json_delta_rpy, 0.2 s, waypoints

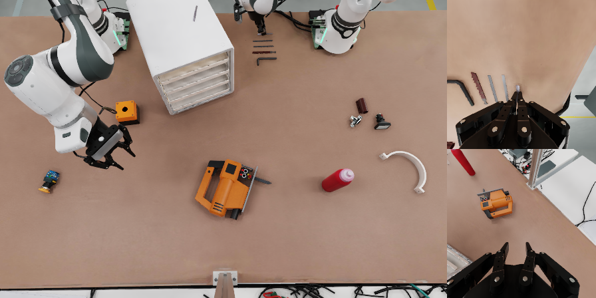R 630 -281 257, 23 30 -93, 79 -61 0, 45. L -64 202 22, -4 35 -94, -100 -3 3, 6. Camera 868 15 1010, -34 -1 -94, 1 100 -1

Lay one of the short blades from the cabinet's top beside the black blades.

{"right": {"position": {"x": 0.0, "y": 0.5, "z": -0.3}, "rotation": {"roll": 0.3, "pitch": 0.7, "yaw": -0.5}, "grip": 0.50}, "left": {"position": {"x": -3.5, "y": -9.5, "z": -2.4}, "rotation": {"roll": -0.4, "pitch": -1.3, "yaw": -0.5}, "grip": 0.00}}
